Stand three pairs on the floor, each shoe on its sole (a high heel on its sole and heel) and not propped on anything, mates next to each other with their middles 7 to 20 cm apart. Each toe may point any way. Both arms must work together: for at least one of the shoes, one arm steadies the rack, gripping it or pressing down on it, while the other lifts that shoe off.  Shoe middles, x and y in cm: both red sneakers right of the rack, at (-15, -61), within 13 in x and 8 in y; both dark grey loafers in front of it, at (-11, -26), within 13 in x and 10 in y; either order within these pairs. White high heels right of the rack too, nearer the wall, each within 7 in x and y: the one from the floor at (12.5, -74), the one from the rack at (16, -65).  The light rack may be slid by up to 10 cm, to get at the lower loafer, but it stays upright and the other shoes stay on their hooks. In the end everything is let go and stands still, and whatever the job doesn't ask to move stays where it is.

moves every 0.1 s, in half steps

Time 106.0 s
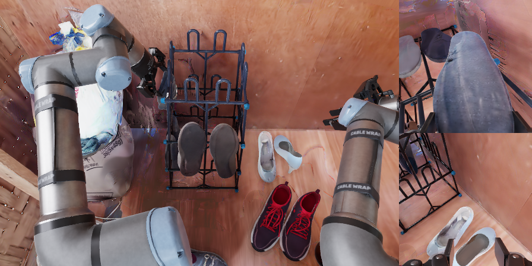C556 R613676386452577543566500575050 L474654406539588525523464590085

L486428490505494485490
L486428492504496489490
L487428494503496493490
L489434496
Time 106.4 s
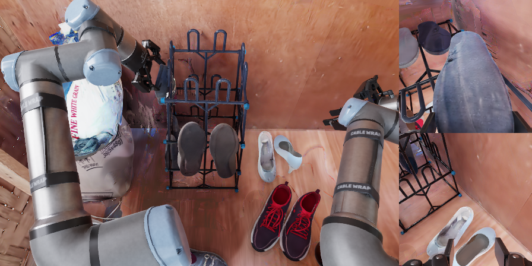C556 R613676386452577543566500575050 L473646405543586528519461590085

L489440498
L482456499500500502490
L475468498
L459480499499504508490
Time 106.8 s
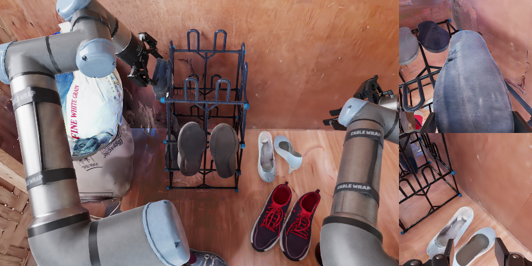C556 R613676386452577543566500575050 L471641405544586528519461590085

L443486498498506511490
L443490498498506513490
L445492498498506511490
L459494499499504508490
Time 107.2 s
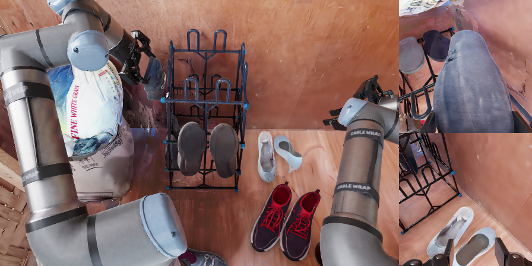C556 R613676386452577543566500575050 L465639404540588526523463590085

L471496499499502506490
L484496499
L490496500
L494496499
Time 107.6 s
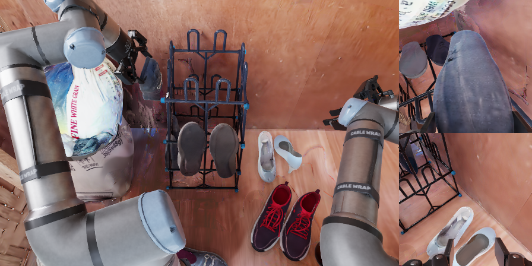C556 R613676386452577543566500575050 L462639404539589525524464590085

L496496501
L496498501
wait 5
L499496482496500501490
L496494466492500503490
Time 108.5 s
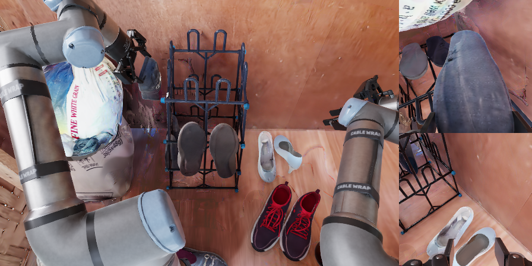C556 R613676386452577543566500575050 L462639404538589525524464590085

L489484417481498509490
L483474373472496515490
L478470331463494519490
L474466299455494522490
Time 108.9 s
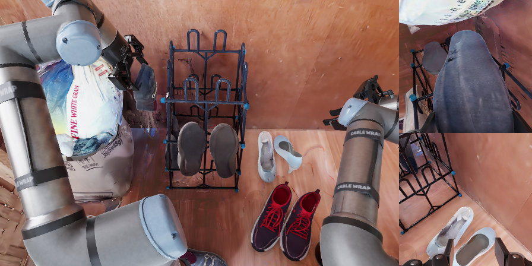C556 R613676386452577543566500575050 L460637391533593516524475594085

L479474280455492518490
L481482270458492514490
L491500266464490504490
L499518265471490495490
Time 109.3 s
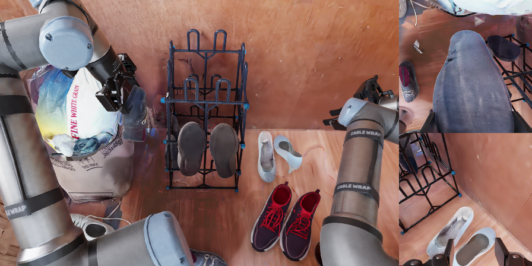C556 R613676386452577543566500575050 L457634364527596500522494597085

L509536267479488487490
L518550269486488480490
L527566276489488473490
L536576280492486469490
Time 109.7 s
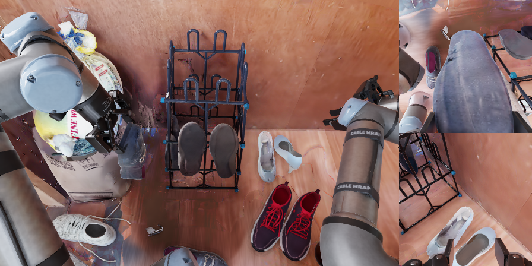C556 R613676386452577543566500575050 L458639336534594495517499599085

L556600301493488463490
L574620320494488456490
L600642364493490450490
L616660400494492444490
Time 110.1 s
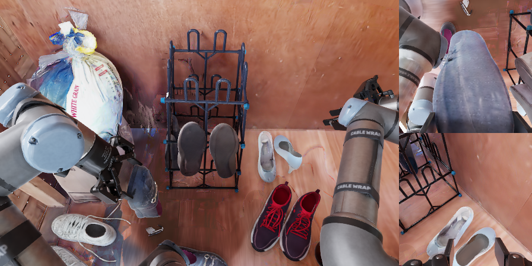C556 R613676386452577543566500575050 L466653314550586494512500599085

L632672442494494442490
L639678471493496440490
L643680493493496440490
L645682503493498440490
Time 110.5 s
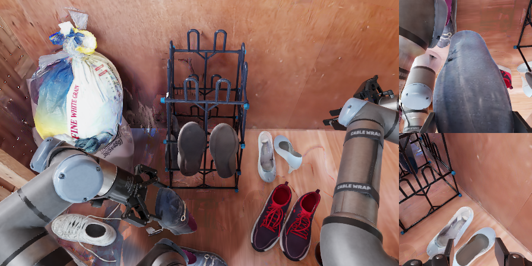C556 R613676386452577543566500575050 L480671309568573493510500599085

L647682506493498440490
L648682508493498440490
L640678510494498444490
L632674511494498446490
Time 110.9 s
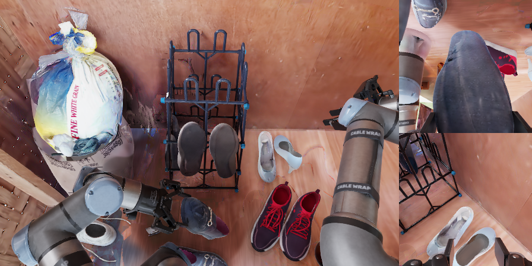C556 R613676386452577543566500575050 L499696311585552492509500600085

L607664518494498454490
L585656523495498460490
L549636524497500472490
L518620523496500480490
